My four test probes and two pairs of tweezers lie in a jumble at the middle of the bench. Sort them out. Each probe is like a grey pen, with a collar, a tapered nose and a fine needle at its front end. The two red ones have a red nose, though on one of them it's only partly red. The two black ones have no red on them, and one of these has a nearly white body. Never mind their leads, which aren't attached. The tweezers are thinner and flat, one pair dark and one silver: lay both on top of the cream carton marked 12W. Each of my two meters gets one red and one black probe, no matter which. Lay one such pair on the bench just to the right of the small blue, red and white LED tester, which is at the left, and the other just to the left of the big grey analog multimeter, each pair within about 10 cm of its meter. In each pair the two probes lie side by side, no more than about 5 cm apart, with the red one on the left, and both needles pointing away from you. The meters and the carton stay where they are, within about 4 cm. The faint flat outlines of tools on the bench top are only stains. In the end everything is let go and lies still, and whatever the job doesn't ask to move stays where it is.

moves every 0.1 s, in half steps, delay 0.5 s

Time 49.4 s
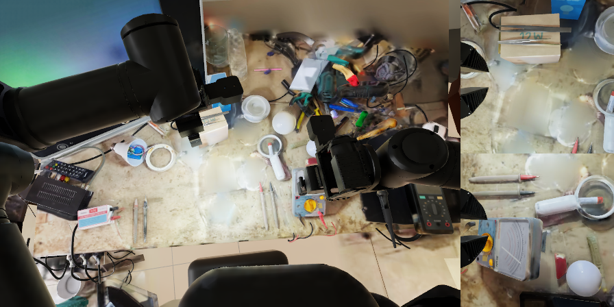C571 R551663279500600500599500510019e629583255 L476653312500600500532500405019e422573271

hold
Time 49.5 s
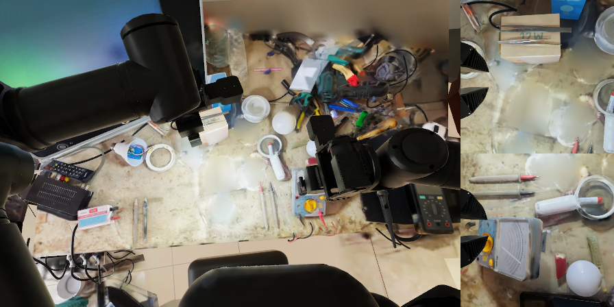C571 R551663279500600500599500510019e629583255 L476653312500600500532500405019e422573271

done
